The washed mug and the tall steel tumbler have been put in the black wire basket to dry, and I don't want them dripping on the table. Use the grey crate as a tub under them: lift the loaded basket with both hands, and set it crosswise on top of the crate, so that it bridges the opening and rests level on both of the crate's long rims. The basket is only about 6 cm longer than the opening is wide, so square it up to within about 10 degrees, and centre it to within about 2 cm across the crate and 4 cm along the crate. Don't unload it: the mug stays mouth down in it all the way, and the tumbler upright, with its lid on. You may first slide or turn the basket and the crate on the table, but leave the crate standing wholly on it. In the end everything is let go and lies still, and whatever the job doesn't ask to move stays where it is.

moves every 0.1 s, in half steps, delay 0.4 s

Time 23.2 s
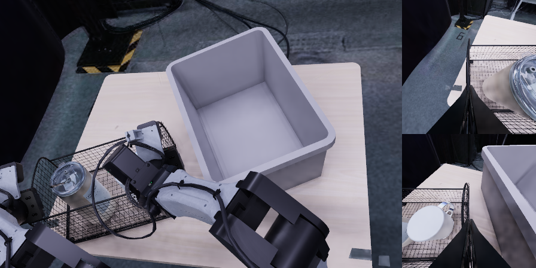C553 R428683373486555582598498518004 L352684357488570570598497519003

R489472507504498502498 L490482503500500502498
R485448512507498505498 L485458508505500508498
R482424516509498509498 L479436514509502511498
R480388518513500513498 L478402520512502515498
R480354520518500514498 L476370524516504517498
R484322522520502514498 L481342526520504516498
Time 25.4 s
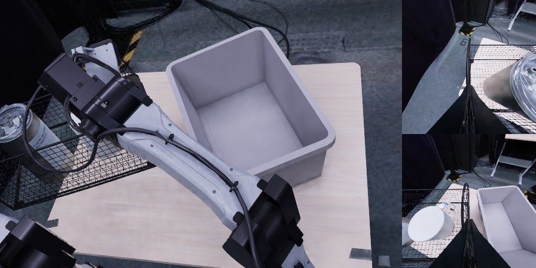C553 R428630377484556581598500520003 L352631359485572568597499522003

R598424518520498502498 L605452526522502500498
R584434514518496502498 L592460519520502500498
R576442516516494502498 L586466519520500498498
R574446519516494502498 L588470519520498498498
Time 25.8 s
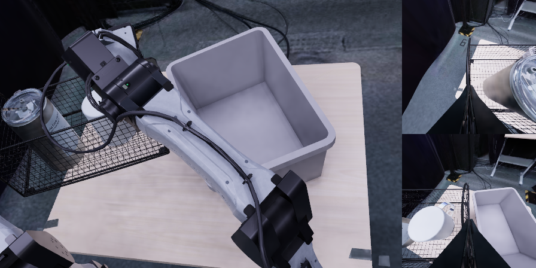C553 R436629383482556581598502520003 L361628365484572567597501523003

R574448519516494502498 L589470521520498496498
R576446516518494502498 L590468519520498496498
R576444518518494502498 L590466517520498496498
R578444518518494500498 L592468517519498494498
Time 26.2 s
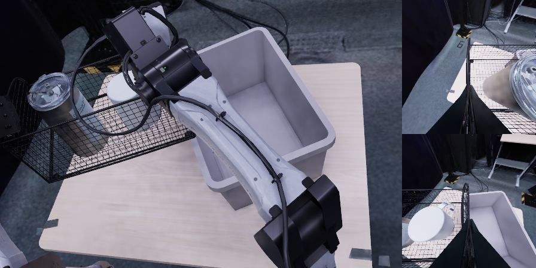C553 R450626388483555581598501520003 L375627369484571569597500523003

R551446509518494502498 L564468514518498494498
R549452509516494502498 L564474518516500494498
R558456516516494502498 L572476521515500492498
R572452521518494500498 L591474527515500492498
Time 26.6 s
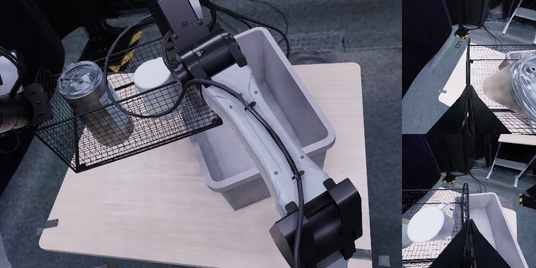C553 R464626394482555582598500522003 L389627373483570569597499525003

R549450511518494502498 L569470523515502492498
R547448511518494502498 L568468521517500492498
R556450516520494502498 L574470521517500490498
R567450523520492500498 L591472527517500490498
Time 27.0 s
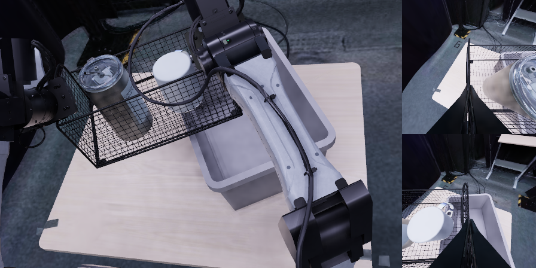C553 R474627398481555581597499524004 L400628375482570569596498527003

R548454515518492500498 L571474523515500490498
R544460518516490500498 L568478519511500491498
R551464523514490501498 L570480517511498491498
R561464528516488498498 L587482523511498491498
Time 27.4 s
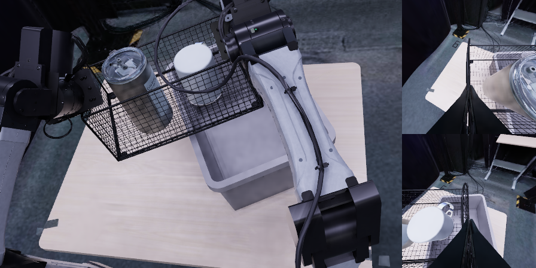C553 R485628401480555581597499524003 L411629378482570569596498528003

R546454521518490498498 L570480521513498489498
R538454516516490498498 L560478514511498491498
R535452513516490498498 L549474507511498493498
R535450513516490498498 L551472509514498495498
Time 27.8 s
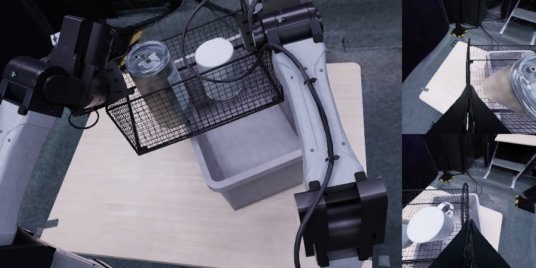C553 R495630405480556580597500525003 L421631381481571568596498528003

R535450511516492498498 L551476511514500495498
R521450508518492498498 L535474509514500495498
R513452507516492500498 L525472508514500497498
R511450505516492500498 L521470506514500499498
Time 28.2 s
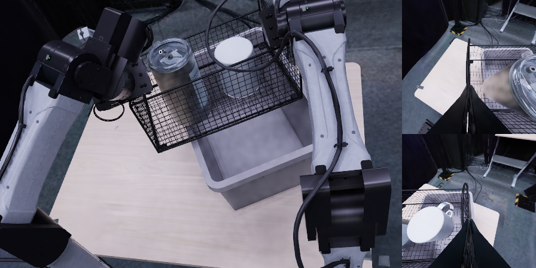C553 R504633407478559578596500526003 L430633382480573565595499530003

R513450505516494500498 L521470506514500499498
R514450503516494500498 L521470508514500499498
R512450503516494500498 L519470508514500501498
R512452503514494499498 L519472508512502501498
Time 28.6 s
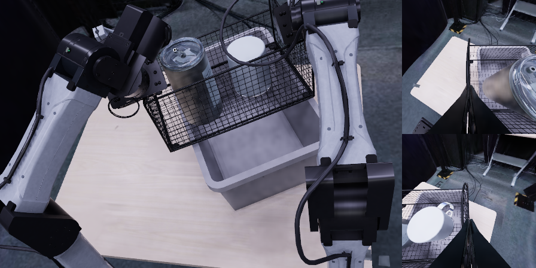C553 R509635409478560577596500527003 L435635383480574564595499531003

R513454505514496499498 L517476508512502501498
R508454503514496499498 L513476507512502501498
R506454501516496498498 L509474507512502501498
R504454502516496498498 L509474507512502501498
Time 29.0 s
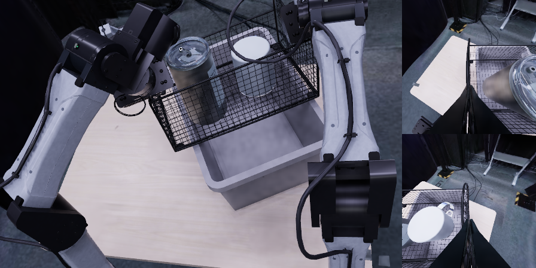C553 R511636409477561576596501528003 L438635383480575563595500531003

R502456502514496499498 L507474505512502501498
R502454502514496499498 L507476505512502501498
R500454502516496498498 L505476506512502501498
R500458500514498499498 L503478506512502501498
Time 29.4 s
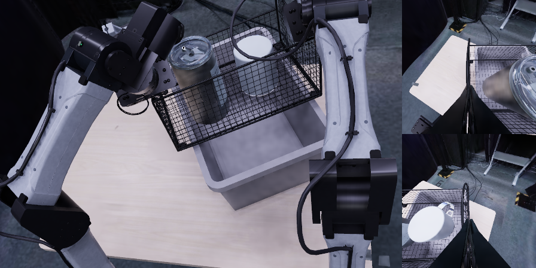C553 R512636409477561576596502528003 L439635383480575563595500531003

R498468498512498499498 L500482504508502501498
R498472496508498499498 L498486500506502501498
R495478494506498499498 L498490500
R495480494 L498492498
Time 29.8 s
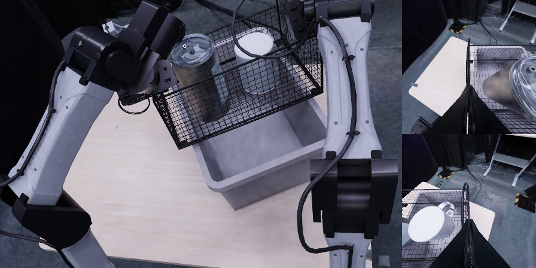C553 R513634410476559577596501529003 L440634384480573565595499531003

R495486494 L496496496
R497488494 L496496496
R497488494 L496496496
R497488494 L496496496
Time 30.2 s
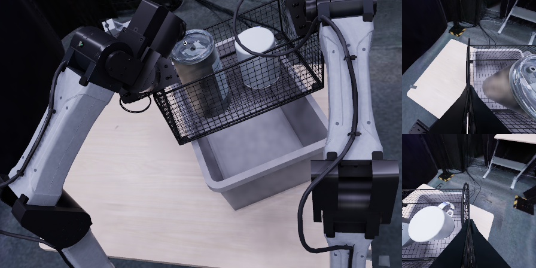C553 R513632410476557579596500529003 L440633385480572567595498531003

R497488494 L496496496
R499490494 L496496496
R500492496 L496498498
R500496498
L498506500
L500506500
L500506500
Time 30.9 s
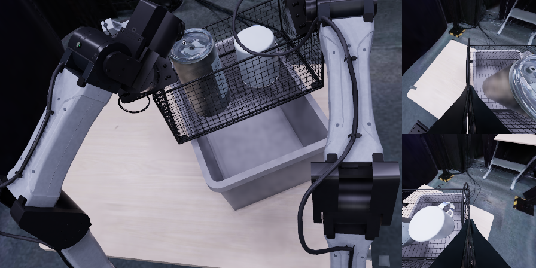C553 R513631410476556579596500529003 L440632384480571568595498530003

R504512498 L502518500
R506524495 L504528498496500500498
R505526493 L502528498
R503532494496500498498 L504534498492500501498
R502532496 L506536499494500501498
R502534496496500496498 L506538499492500501498
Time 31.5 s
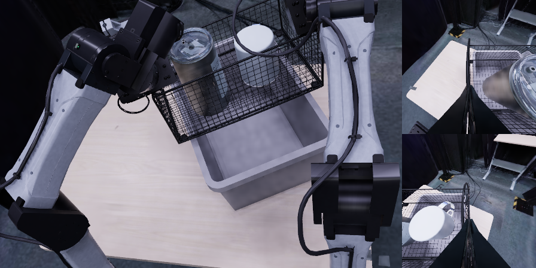C553 R513630409476556580596500529003 L440632384480570569595497530003

R503534494494500497498 L506536497492502501498
R504526496 L506530497492500501498
R504526498 L504528500494500501498
R504530498 L502530500494500501498
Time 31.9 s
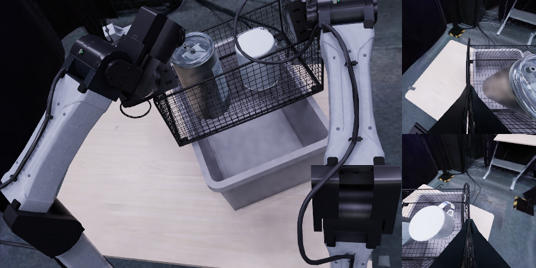C553 R513633409476556579596500529003 L440635384481570569595497530003

R504534498 L502536498494500503498
R504530498 L502530498494500503498
R502524498 L502524498494500503498
R502520498 L502520498492500503498
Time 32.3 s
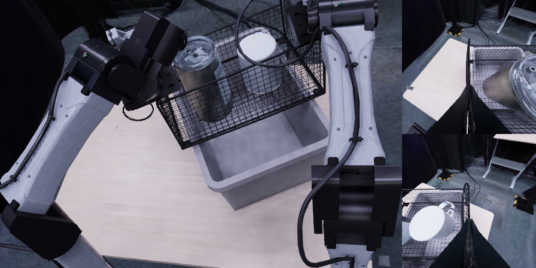C553 R514635408477557579596500528003 L440637384481571568596497529003

R502520498 L502520500492500503498
R504520498 L502520500492500503498
R504520498 L502518500492500503498
R502520498 L502518500494500501498
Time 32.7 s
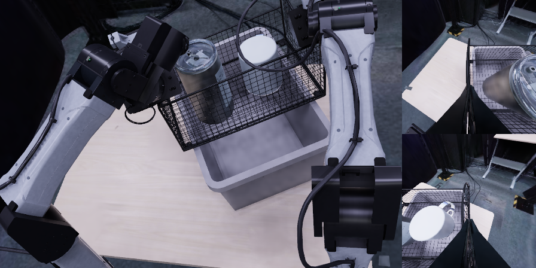C553 R514637408477557579596500529003 L440639384482571568596497529003

R502518500 L502518500494500501498
R502516502 L502518500494498501498
R502516502 L502518500494498501498
R502514502 L502518500
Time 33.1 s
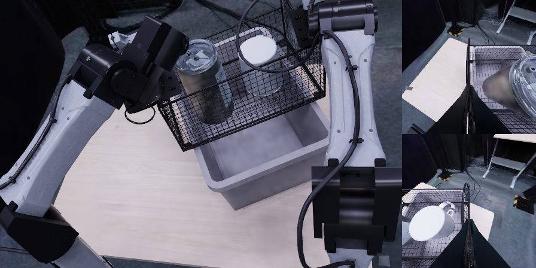C553 R514637408477557579596500528003 L440639384482571568596497529003

R500514502 L502516500
R500514502 L502516500
R500514502 L502516500
R500512502 L502516500
R500512502 L502514500
R500512502 L502514502
R500512502 L504514502
R500510500 L504512502
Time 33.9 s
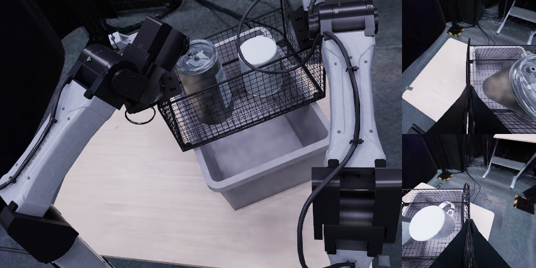C553 R514637408477556579596500528003 L440639384481571568596497529003

R500510500 L506514499
R500510502 L506512501
R500510502 L506512501
R500510502 L506512501
R500510502 L506512501
R500508502 L506512501
R500508502 L506512501
R500502502500500498498 L502506500
R498496502504500496498 L498500500498500500498
R498492502504500496538 L498496500500500498532
R498492502504500496538 L498494500500500498532
R498476502502504504522 L500474502502500498519
R496462500500508516500 L496448502508498497500
R498438502502510520500 L499422506518500498500
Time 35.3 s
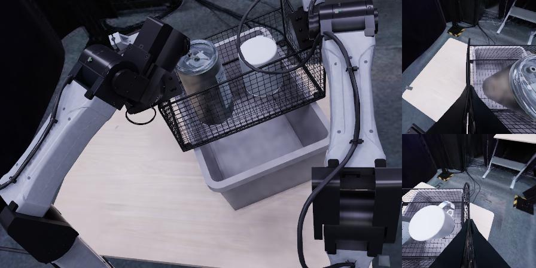C553 R514638408477557579595497530011 L440639383481571568596498529008

R498414504506512523500 L499402508530500497500
R504400500515514527500 L488398505542500502500
R509402493519514528500 L486404501553502507500
R521420474519512532500 L462418484549512507500
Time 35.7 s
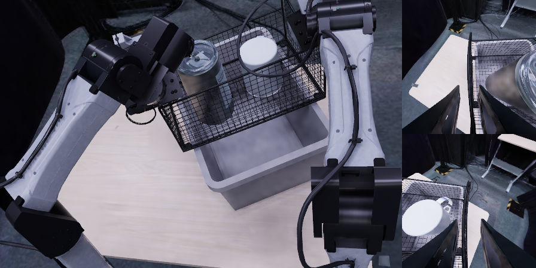C553 R515638407479560577593488535040 L440640383479574564596503529033

R532426459520510534500 L434424464539522506500
R526430457517510532500 L434428462527520505500
R513428452515506531500 L438438464519516506500
R506436457513504531500 L447458473511512505500
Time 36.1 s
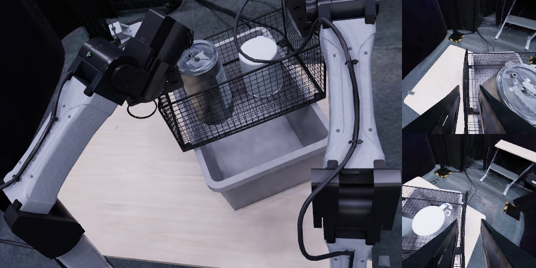C553 R515629407479556580593485534040 L442632385480563575596498527033

R510446461511506531500 L453470477508512503500
R507452465509506529500 L460464478510510497500
R499452472509506529500 L468460481512508495500
R497452474509504527500 L472460485512504495500
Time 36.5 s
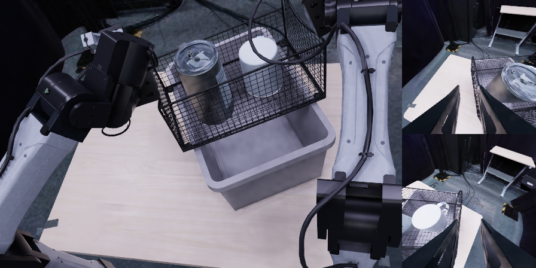C553 R522624403480551583594485532040 L434627380486554583598498517033

R497454474509506527500 L475464486510502495500
R499454474507506527500 L472466485510502495500
R497454474507506527500 L470464483512500495500
R497452474507506527500 L470462481512500495500
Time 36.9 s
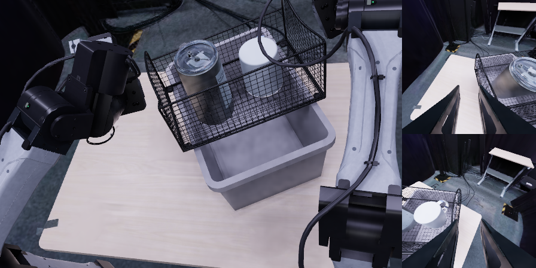C553 R524623400479550584594486532040 L429627377489555583599500513033

R497450472507506527500 L468462483512500495500
R495450472509508527500 L472466485512500495500
R491448475509508527500 L479468488510500495500
R490450477509508527500 L483466490512500495500
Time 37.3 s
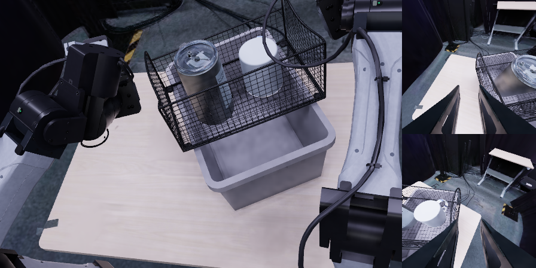C553 R526623399478550584594486532040 L428626376490555583599501511033

R490454483507508527500 L485466491512498495500
R492458485507508527500 L483466492512498495500
R492458485507508527500 L483466492512498495500
R493460487507508527500 L485468493510498495500
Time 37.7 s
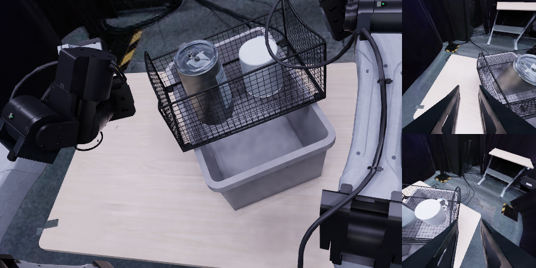C553 R527622397478549584594486532040 L426626375491555583599500511033

R493470489503508526500 L490474497508498495500
R495486494498508522500 L496482502506498497500
R498498502496508519500 L498484502
R502500504495508515500 L498488500
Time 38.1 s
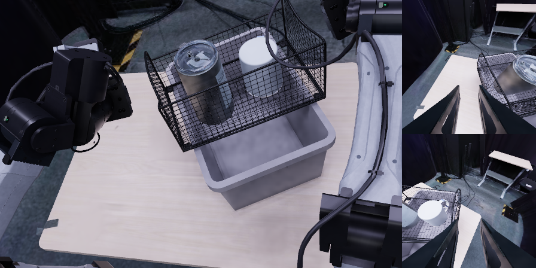C553 R526620396477547585594487532040 L425625374491554584599499511033

R502500504497506510500 L498492500
R502500504499504506500
hold
hold
